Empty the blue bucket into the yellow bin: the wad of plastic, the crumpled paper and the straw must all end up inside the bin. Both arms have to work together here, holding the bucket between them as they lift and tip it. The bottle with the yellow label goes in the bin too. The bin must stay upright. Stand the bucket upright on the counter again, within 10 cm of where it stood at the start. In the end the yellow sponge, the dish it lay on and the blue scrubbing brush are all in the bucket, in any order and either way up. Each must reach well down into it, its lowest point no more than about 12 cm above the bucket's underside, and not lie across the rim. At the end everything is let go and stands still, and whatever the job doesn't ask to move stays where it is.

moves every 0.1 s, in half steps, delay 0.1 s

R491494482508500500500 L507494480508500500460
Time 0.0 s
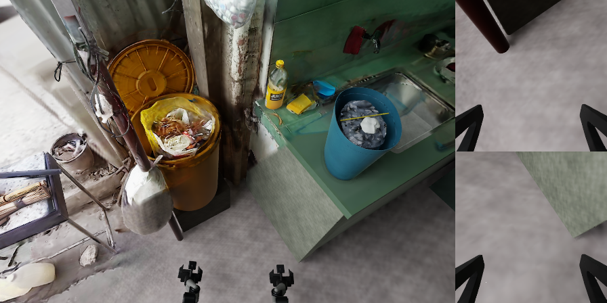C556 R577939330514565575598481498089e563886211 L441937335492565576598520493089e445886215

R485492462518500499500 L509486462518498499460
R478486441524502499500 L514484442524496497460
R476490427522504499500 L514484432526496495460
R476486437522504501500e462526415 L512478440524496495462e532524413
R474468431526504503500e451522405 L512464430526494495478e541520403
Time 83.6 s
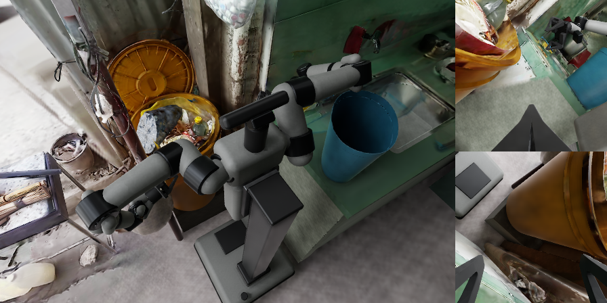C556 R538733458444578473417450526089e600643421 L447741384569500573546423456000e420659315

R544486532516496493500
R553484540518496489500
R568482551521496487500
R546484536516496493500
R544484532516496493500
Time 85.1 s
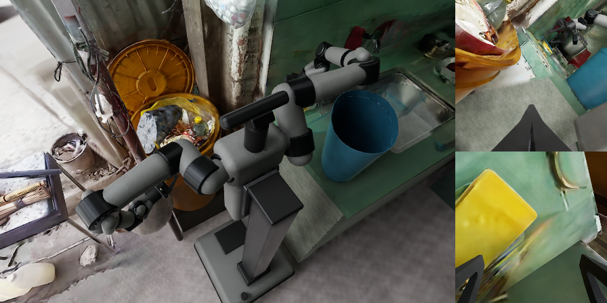C556 R575727483471596503404471498089e602637417 L447741384569500573546423456000e420659315

R546482533513498489500
R543480534512498486500
R552476542516498484500
R562472549518498480500
R544482532512498486500
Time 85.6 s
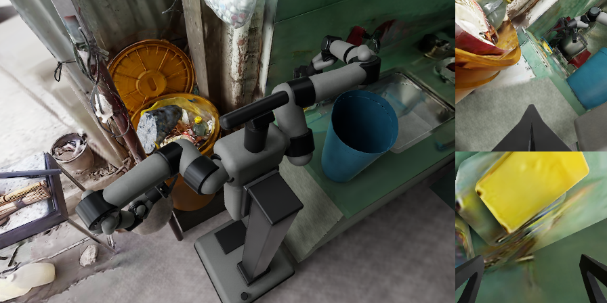C556 R588723493484597515401485492089e602636417 L447741384569500573546423456000e420659315

R543482534512498486500
R550480541514498483500
R562474549518498480500
R537484533511498488500
R538490531510498487500
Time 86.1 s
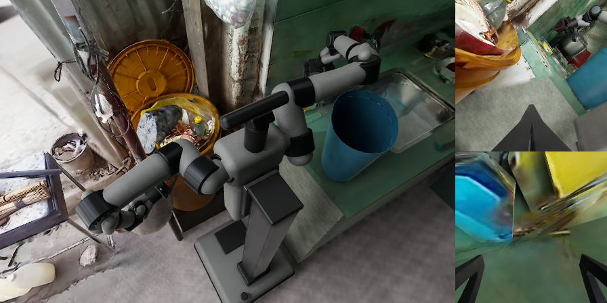C556 R600718502498596526401500489089e602636417 L447741384569500573546423456000e420659315

R547490539513496485500
R553488544516496484500
R540492530510498487500
R521510519507500492500
R510522515505500496500
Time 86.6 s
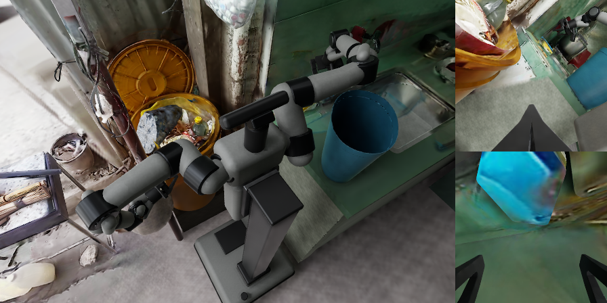C556 R611717509508593535402513487089e601638419 L447741384569500573546423456000e420659315

R510526510503500495500
R513522510
R511516509504500498500
R510514506504500498500
R509512505
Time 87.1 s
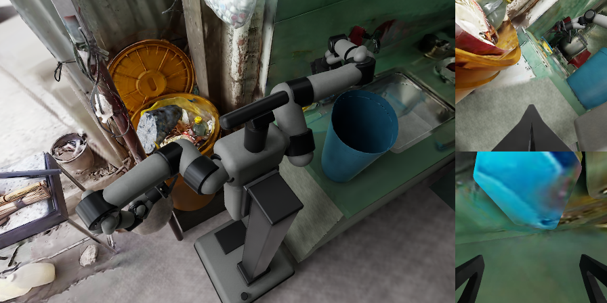C556 R613722512510592538402516487089e601641421 L447741384569500573546423456000e420659315

R510512503502500497500
R510514503
R507510504
R505506503
R502500504
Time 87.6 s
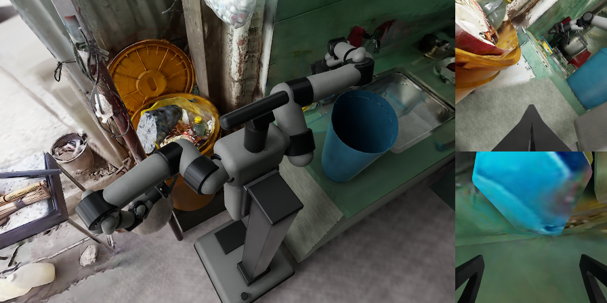C556 R614725512511592539402517487089e601642422 L447741384569500573546423456000e420659315

R502498504
R502496504
R502496504
R503498502
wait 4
R500524504498496503500
R499546509496494507500
R493556508495494509500
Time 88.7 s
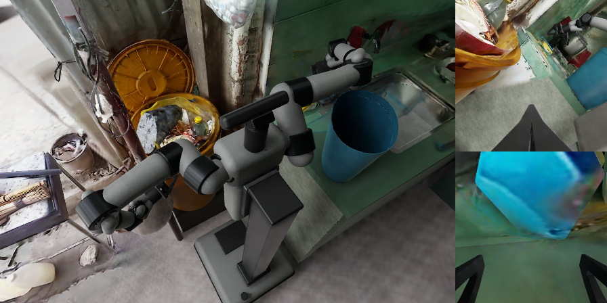C556 R615728513510592539402517486089e600644423 L447741384569500573546423456000e420659315

R490532506498496508500
R493520505
R499516509
R499520506
R494522503
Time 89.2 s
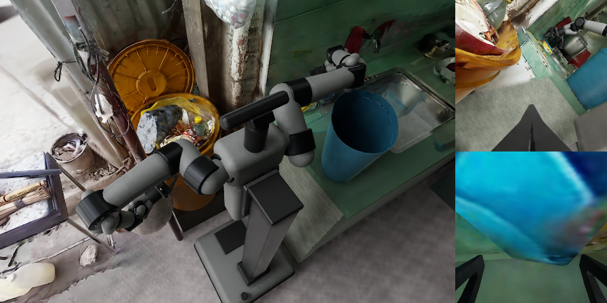C556 R615736514507592537402513484089e599650427 L447741384569500573546423456000e420659315

R494516506
R499510506
R497510505
R497510505
R495510504
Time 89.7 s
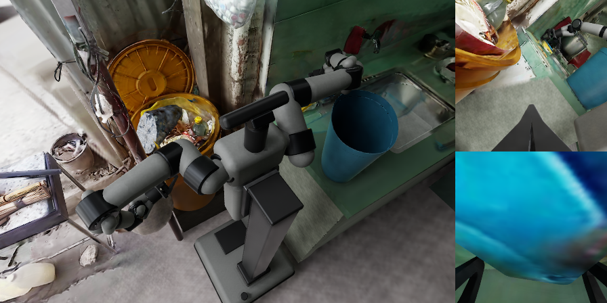C556 R615741515506593537402513484089e598653428 L447741384569500573546423456000e420659315

R495504504
R496498502
R496494502
R497494501
R497494501
R497494501
R497496501
R499494502
R499496502
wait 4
R500498500499500502460
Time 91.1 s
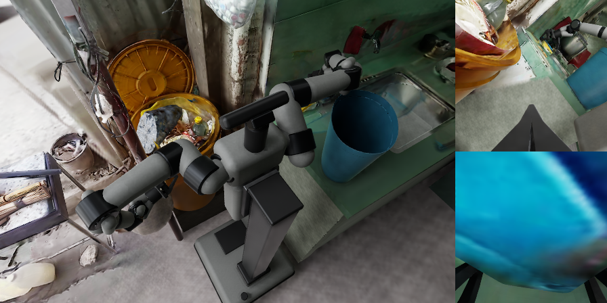C556 R615742515506593537402513484089e598655429 L447741384569500573546423456000e420659315

R500498500499500502460
R501498498498500499460
R504500498498500499460
R504502498498500499460
R501500498498500499460
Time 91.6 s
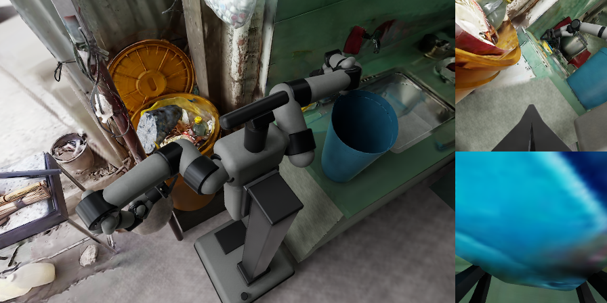C556 R615742516505593538402512484072e598655429 L447741384569500573546423456000e420659315

hold
hold
hold
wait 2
R500470500
R500442500
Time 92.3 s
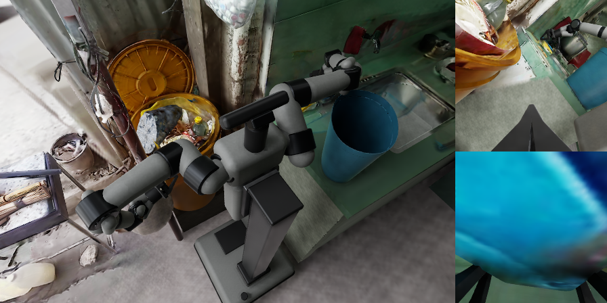C556 R615742515506593536402512484072e598654428 L447741384569500573546423456000e420659315

R508404493504504498490
R518382485505508496490
R532380468504514489490
R539386460505518487490
R540392451505520487490
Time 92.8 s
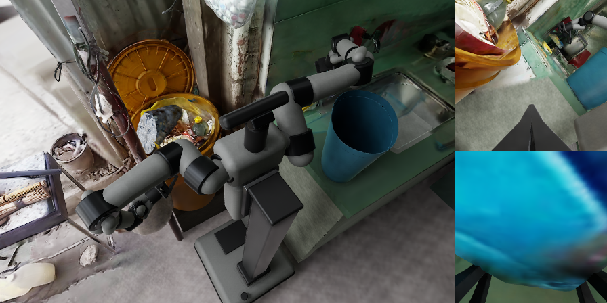C556 R617719511512592537402517489072e601641421 L447741384569500573546423456000e420659314

R544392447506522485490
R546394444505524484490
R545396443505524484490
R540402438504522489490
R537406431505522491490
